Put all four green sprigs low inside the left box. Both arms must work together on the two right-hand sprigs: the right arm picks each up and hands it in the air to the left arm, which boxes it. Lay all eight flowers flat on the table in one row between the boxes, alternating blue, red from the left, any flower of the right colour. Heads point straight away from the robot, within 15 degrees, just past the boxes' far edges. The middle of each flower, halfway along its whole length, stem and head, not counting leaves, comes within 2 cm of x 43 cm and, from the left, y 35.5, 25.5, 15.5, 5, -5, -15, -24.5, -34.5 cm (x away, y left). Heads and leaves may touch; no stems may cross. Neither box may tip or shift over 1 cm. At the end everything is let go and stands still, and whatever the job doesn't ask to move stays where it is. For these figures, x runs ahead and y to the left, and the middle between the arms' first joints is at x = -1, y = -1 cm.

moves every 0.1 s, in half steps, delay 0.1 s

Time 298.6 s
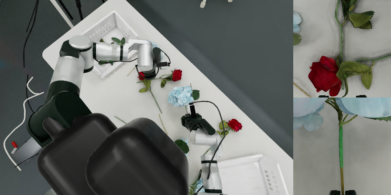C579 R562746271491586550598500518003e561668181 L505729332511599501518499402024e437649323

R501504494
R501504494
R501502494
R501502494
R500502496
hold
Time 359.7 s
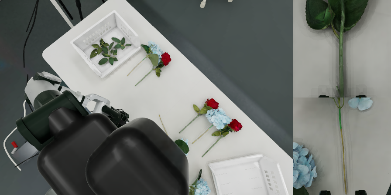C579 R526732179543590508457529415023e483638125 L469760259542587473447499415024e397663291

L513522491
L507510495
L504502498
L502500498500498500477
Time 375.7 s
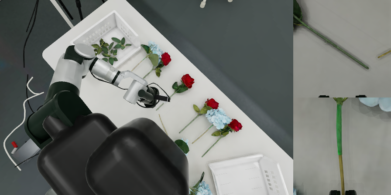C579 R540756182543590507456528415003e494659132 L513737294540592496478505402023e433655319

R495472495 L488488499500516502500
R496480498 L492492499502512502500
R496476498 L490484499502522502500
R496468498 L480478498500532502500
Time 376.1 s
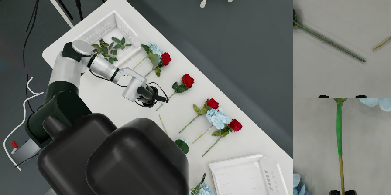C579 R540750182543590507456528415003e493656130 L510735294538592492467505406023e433652321

R495480495 L480474500502532502500
R496494496 L480478498502532504500
R496500498 L488482499500524502500
R496500498 L488484501502522502500
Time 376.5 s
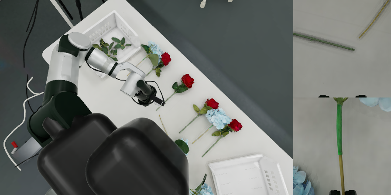C579 R540747182543590507456528415003e493654128 L506730294532593484446504416023e432644325

R496500498 L482482496502526504500
R496500498 L486484498500522502500
L486484500500520502500
L486484498502522502500
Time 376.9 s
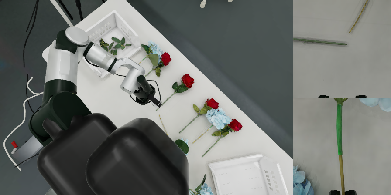C579 R540747182543590507456528415003e493654128 L503727293528594479434503425023e432640327

L486484498502522502500e496490504
L490490499500514502500e494498501
L492490499500512502500
L490490499502516502500
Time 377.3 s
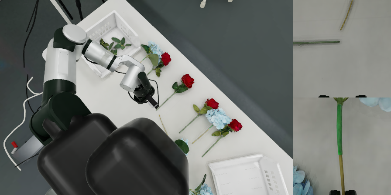C579 R540747182543590507455528415003e493654128 L501725293523594476425502434023e432637327

L490488501502516502500
L490490499500514502500
L492492499500512500500
L494496499500508500500
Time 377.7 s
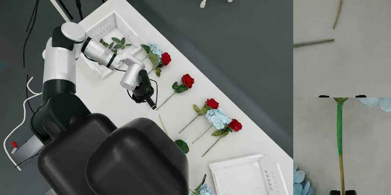C579 R540747182543590507455528415003e493654128 L499723293520595475418502443023e432636328

L494496499500508502500
L494494499500510502500
L494494501502510500500
L494494501502508500500
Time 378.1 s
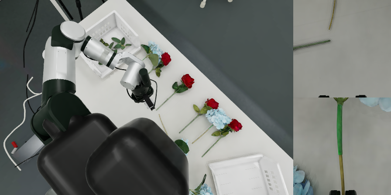C579 R540747182543590507455528415003e493654128 L498721293518595473415501448023e432634328

L494494497500508502500
L496496498500506502500
L496496500500506500500
L494496499500508500500
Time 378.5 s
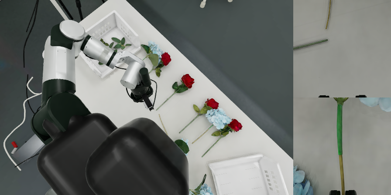C579 R540747182543590507455528415003e493654128 L497720292516595473412501452023e432633329

L494496499502508500500
L496496500
L498496500500506502500
L496496500500506502500
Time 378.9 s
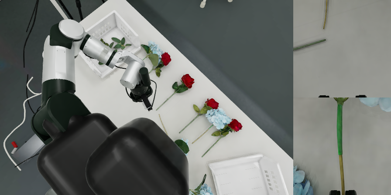C579 R540747182543590507455528415003e493654128 L496720292514595473411500455023e432633329

L498496500500506500500
L496496498500508500500
L494496499500508500500
L496496500
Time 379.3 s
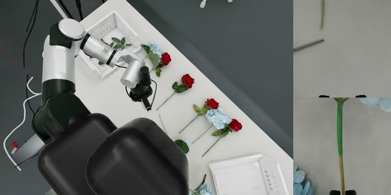C579 R540747182543590507455528415003e493654128 L495719292512595472408500460023e432632329

hold
hold
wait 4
R500476500
R500452500
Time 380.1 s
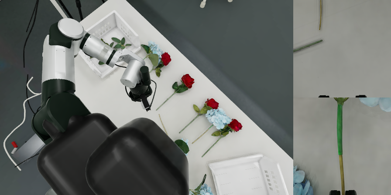C579 R540746182543590507455528415003e493653128 L495719292512595472408500461023e432632329

R502426516500494500498
R504412533500490500498
R506442539502488500498
R504480535502490500498e501512506
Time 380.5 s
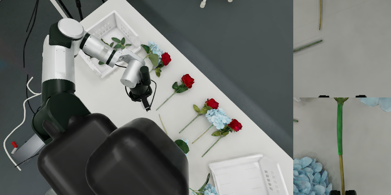C579 R540731186542590509460527412003e494650125 L495719292512595472408500461023e432632329

R504496533502490500498e501520512
R504496533502492500498
R506496531502490498498
R504494535502490498498
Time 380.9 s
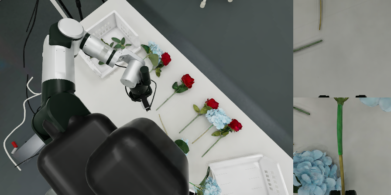C579 R541730191541590511466527410003e495653127 L495719292512595472408500461023e432632329

R504494533500490500498
R505496529502492500498
R505498529502492500498
R504500531500490500498
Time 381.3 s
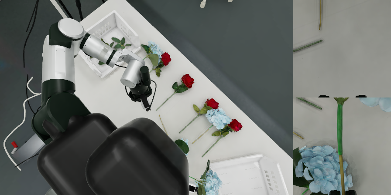C579 R541730197540590514472527408003e498657129 L495719292512595472408500461023e432632329

R506500535502490500498
R504500533502490500498
R504500533500490498498
R504500533500490500498
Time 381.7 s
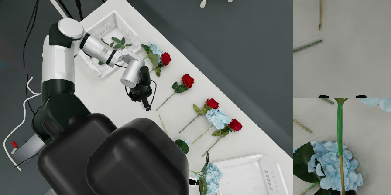C579 R542730203539590518480527406003e502662131 L495719292512595472408500461023e432632329

R504500533502490500498
R505500529502492500498
R503500527500492500498
R504500531500490498498e506520521
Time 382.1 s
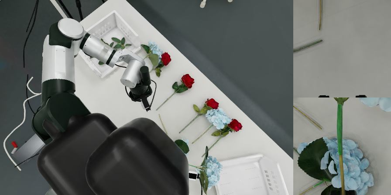C579 R542730208538590520485527405003e504665134 L495719292512595472408500461023e432632329

R504500533502490500498
R504500533502492500498
R506498533500490498498
R504500533500490500498
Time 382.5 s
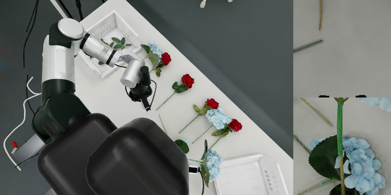C579 R543729215537590523493527404003e507669138 L495719292512595472408500461023e432632329

R504500533502490500498
R505500529502492500498
R503500529500492500498
R502500530500490500498
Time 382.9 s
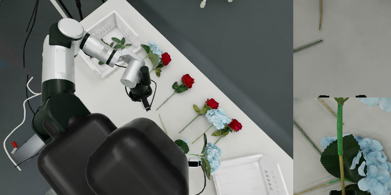C579 R544730220535590525498527404003e510672142 L495719292512595472408500461023e432632329

R504500533500490500498
R504500531500490500498
R504498533502490500498
R504498533502490500498
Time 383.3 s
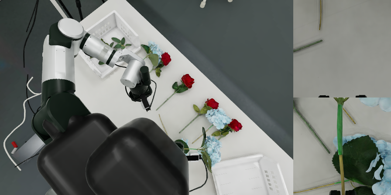C579 R544730226533590527505527404003e514675146 L495719292512595472408500461023e432632329

R504500533500490498498
R503500529500492498498
R503500529502492500498
R504500531502490500498
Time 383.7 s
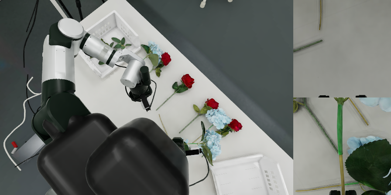C579 R544730232531590530512528405003e517678151 L495719292512595472408500461023e432632329

R506498533500490500498
R506498533500490500498e509514529
R504498533502490500498e507512527
R506498531502492500498
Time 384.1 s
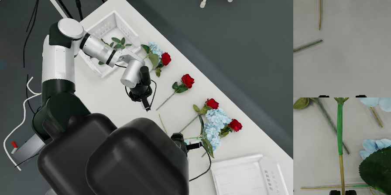C579 R545730238528590532520527406003e520680155 L495719292512595472408500461023e432632329

R506498533500492498498
R507498529500492498498
R505500529500492500498
R504500531500492500498
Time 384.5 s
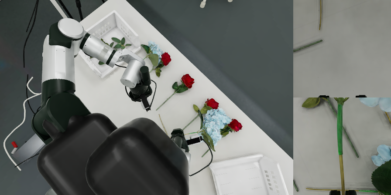C579 R546730243527590534525527407003e522681159 L495719292512595472408500461023e432632329

R504498533502490500498
R504498533502490500498
R506498533502490500498
R506498535502490500498
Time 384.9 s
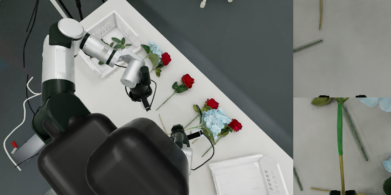C579 R546730248524591535531527409003e525682164 L495719292512595472408500461023e432632329

R506498535502490498498
R506496531502492498498
R504496531502492500498
R504498533502490500498
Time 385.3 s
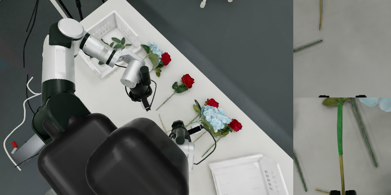C579 R547730254522590537537527411003e529683169 L495719292512595472408500461023e432632329

R506498535502490500498
R506496537502490500498
R506496537502492498498
R506496535502492498498e527496525
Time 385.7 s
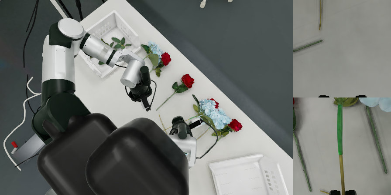C579 R547730260519591538543527414003e532683174 L495719292512595472408500461023e432632329

R504496535502490500498e529494526
R506496531502490498498
R504498531502490498498
R504500533502490500498
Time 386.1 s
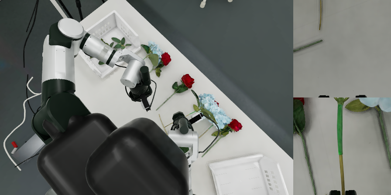C579 R548730266516591539549527417003e536682178 L495719292512595472408500461023e432632329

R504500535502490500498
R504498535502490500498
R504498537502490500498
R504498537502492500498
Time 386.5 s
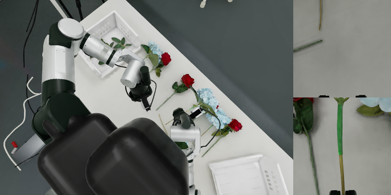C579 R549731271513591540555527421003e539682183 L495719292512595472408500461023e432632329

R504498535502492500498
R504498531502492500498e522490523
R503508527502492500498e520490516
R505518523502494498498
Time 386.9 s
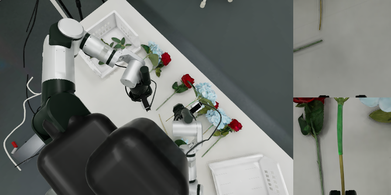C579 R549731277510591541560528425003e541680188 L495719292512595472408500461023e432632329

R504522521502494498498
R501520522502494500498
R501520522502494500498
R501520522502494500498
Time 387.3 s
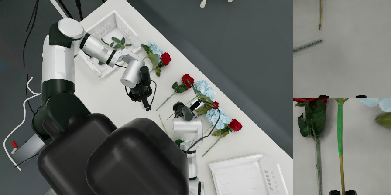C579 R550736280509590542563527427003e542680191 L495719292512595472408500461023e432632329

R501522522502494500498
R502514516
R501516510e511494509
R499520508e511494507
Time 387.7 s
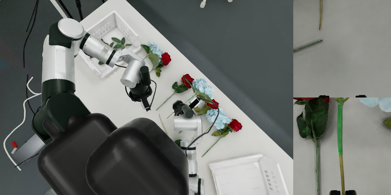C579 R549741283507590543565528429003e542679193 L495719292512595472408500461023e432632329

R504526502
R502526502
R502528504
R499528506
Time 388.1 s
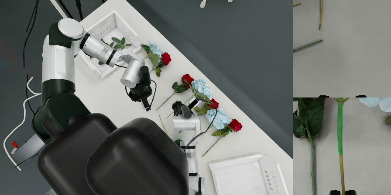C579 R550746283507590542565528429003e543679194 L495719292512595472408500461023e432632329

R502520504
R502518504
R501518506
R500520504e507494509
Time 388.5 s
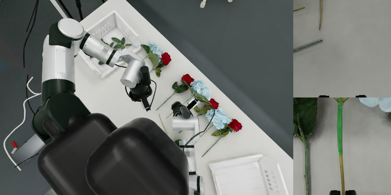C579 R550751283507590542565528429003e542679195 L495719292512595472408500461023e432632329

R501516506e511494509
R504510504
R504508504
R501510506
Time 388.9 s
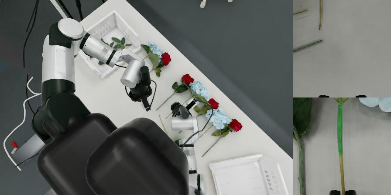C579 R550754283508590542565527429003e542679196 L495719292512595472408500461023e432632329

R499512506
R499510506
R501508506
R501506506e509494509
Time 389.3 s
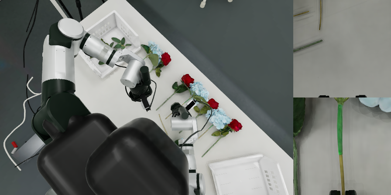C579 R550757283507590542565528429003e542679197 L495719292512595472408500461023e432632329

R501506506e511492509
R504502504
R504502504
R503502506
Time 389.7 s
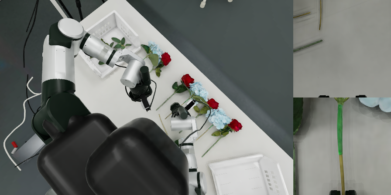C579 R549758283507590542565528429003e543678198 L495719292512595472408500461023e432632329

R501504506
R499504506
R499504506
R501504506
